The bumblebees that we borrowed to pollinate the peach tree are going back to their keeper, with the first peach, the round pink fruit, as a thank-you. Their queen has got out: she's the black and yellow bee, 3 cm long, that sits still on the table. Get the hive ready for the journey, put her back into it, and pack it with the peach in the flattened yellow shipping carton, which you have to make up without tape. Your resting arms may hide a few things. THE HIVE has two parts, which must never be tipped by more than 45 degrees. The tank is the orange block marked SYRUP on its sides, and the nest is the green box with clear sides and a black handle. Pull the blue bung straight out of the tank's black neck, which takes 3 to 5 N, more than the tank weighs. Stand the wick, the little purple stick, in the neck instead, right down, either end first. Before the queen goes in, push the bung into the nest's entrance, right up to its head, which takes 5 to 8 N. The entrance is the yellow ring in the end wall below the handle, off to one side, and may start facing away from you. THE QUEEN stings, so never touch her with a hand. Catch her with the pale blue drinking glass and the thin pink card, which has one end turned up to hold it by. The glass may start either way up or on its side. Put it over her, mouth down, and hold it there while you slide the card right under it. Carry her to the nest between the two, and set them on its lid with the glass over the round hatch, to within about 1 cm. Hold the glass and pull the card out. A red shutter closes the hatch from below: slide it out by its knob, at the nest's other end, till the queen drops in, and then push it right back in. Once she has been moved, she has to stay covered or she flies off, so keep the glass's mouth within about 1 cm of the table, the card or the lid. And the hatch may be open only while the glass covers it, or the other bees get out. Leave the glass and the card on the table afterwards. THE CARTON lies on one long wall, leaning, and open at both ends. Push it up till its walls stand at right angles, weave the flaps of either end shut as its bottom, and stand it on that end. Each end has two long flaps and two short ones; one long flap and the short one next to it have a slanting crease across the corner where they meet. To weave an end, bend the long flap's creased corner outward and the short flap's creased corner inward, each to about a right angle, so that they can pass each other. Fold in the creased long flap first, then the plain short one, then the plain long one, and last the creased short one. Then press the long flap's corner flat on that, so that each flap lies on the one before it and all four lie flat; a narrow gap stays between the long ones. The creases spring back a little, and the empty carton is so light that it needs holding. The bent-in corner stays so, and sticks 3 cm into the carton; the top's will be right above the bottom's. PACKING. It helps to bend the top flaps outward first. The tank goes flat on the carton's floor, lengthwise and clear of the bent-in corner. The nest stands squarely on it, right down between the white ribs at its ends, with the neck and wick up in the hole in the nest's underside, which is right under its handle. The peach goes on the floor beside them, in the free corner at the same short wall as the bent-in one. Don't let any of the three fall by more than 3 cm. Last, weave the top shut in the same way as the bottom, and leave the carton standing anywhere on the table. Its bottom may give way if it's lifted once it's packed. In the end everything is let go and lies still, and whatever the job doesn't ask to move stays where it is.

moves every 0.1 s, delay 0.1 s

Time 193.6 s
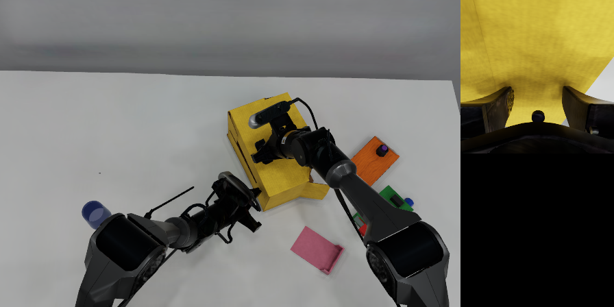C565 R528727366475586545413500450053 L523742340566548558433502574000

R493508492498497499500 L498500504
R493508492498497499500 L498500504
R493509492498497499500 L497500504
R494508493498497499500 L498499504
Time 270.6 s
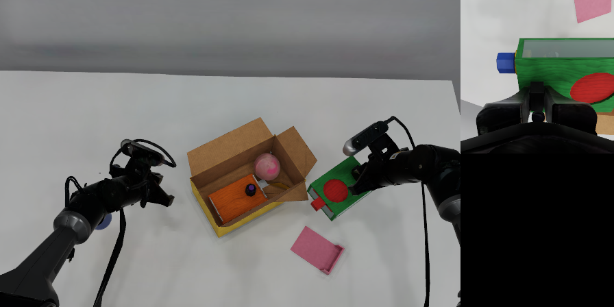C565 R571708340478593530418499442014 L467720339529582549413502550000

R471483502502503502490
R471484503502503502490
R468484503502503501490
R462484504501504501490
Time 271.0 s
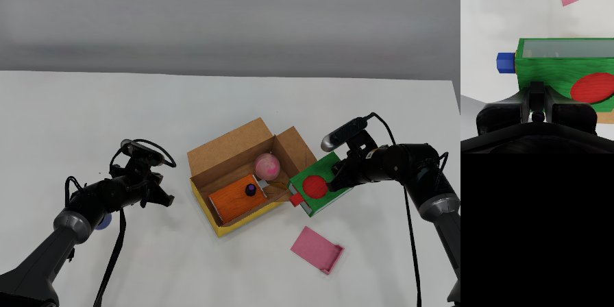C565 R560704341478592533417500444014 L467720339529582549413502550000

R471488502500503501490
R472490501499503502490
R470490501499503501490
R463488502499503501490
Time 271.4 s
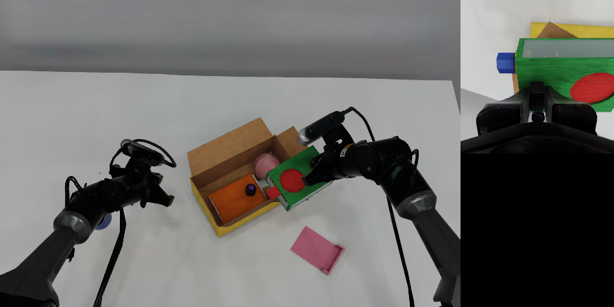C565 R549701342478591534416500446014 L467720339529582549413502550000

R472490500
R472496500499503501490
R470501502499503500490
R464504504499504500490
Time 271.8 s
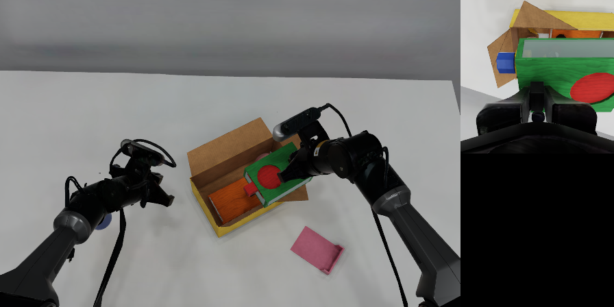C565 R538700343478591535415499448014 L467720339529582549413502550000

R467514504499503500490
R473524504498502499490
R478528505
R486520508500502499490
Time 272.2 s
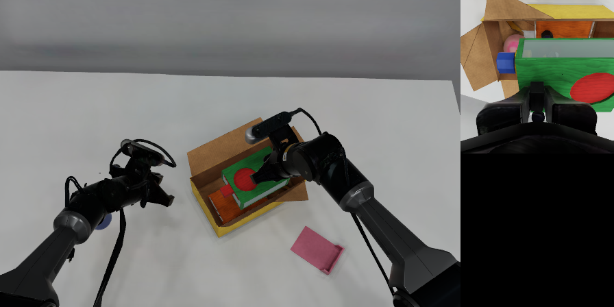C565 R526709343480593532414499450014 L467720339529582549413502550000

R489515508
R492511507
R492510507501502501490
R494509506
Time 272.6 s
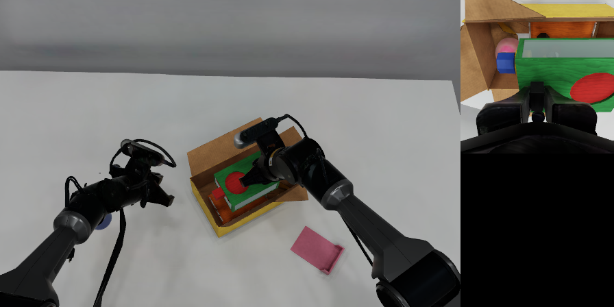C565 R522715345481593532413500451014 L467720339529582549413502550000

R496508504
R496505505
R497502505
R497502504
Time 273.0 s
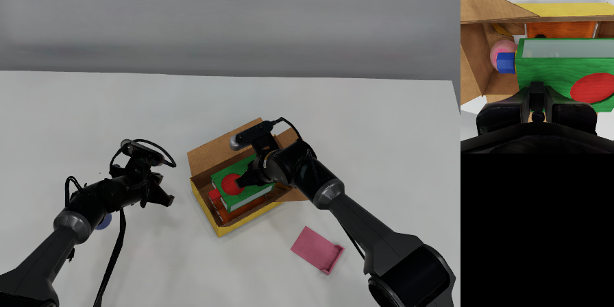C565 R520720345482593532413499451014 L467720339529582549413502550000

R498503504
R498503504501500500490
R499501503
R500499502
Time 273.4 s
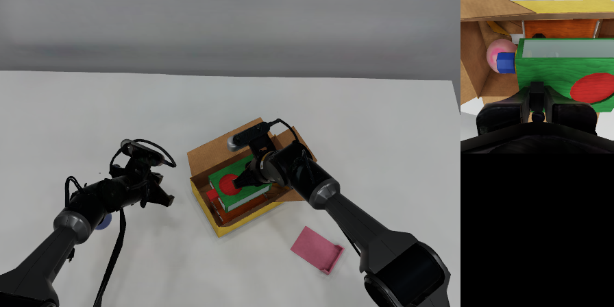C565 R520722346482593532413500451014 L467720339529582549413502550000

R501495503
R501494503
R501494503
R501494503
R501494503
R501495503
R501495502
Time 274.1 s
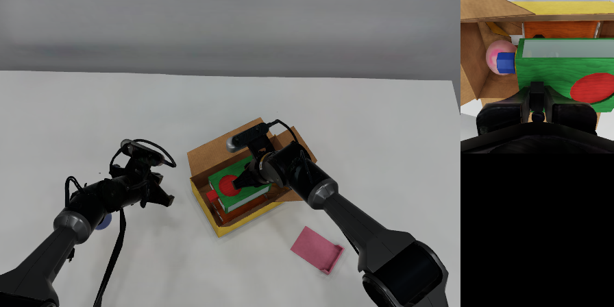C565 R519722346482593532413500451014 L467720339529582549413502550000

R501496502
R501497501
R501497501
R501498500
hold
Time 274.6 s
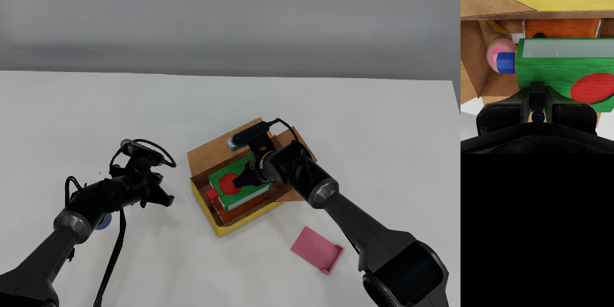C565 R520722346482593532413500451014 L467720339529582549413502550000

hold
hold
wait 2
R500507497499501499490
R501514496
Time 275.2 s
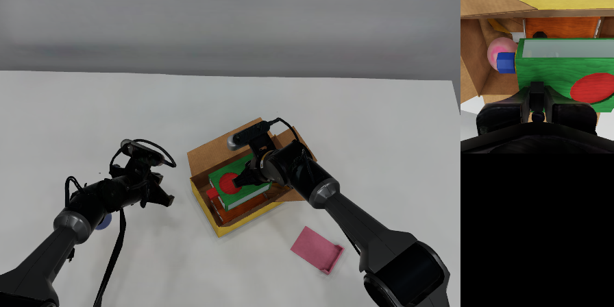C565 R520721347482593533413500451014 L467720339529582549413502550000

R501522496
R499527496
R498521497
R498522497
